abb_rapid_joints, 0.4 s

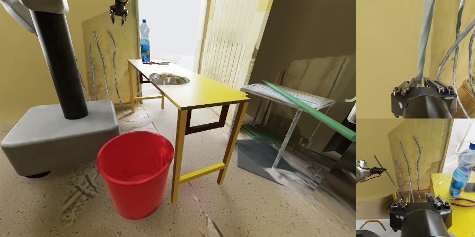R joints 24 48 -81 117 68 -19 -15, 306 120 250, -7 77 -63, 100 3 -8, 41. L joints 123 -74 -41 -90 -53 -29 -30, -20 607 -28, 35 79 -51, 88 -46 -10, 17. Camera 176 -1029 199, 42 78 -47, 90 -43 7
T_ROB_R: MoveAbsJ [24.3,47.5,-81.1,117.1,68.2,-19.1,-14.9], vmax, fine, tool0;
T_ROB_R: g_MoveTo 41.1;
T_ROB_L: MoveAbsJ [123.2,-73.7,-41.5,-90.3,-53.5,-28.8,-29.8], vmax, fine, tool0;
T_ROB_L: g_MoveTo 17.0;

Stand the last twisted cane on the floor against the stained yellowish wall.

T_ROB_R: g_MoveTo 41.3;
T_ROB_L: MoveAbsJ [121.7,-73.1,-41.3,-87.5,-53.4,-29.1,-28.7], vmax, fine, tool0;
T_ROB_L: g_MoveTo 0.0;
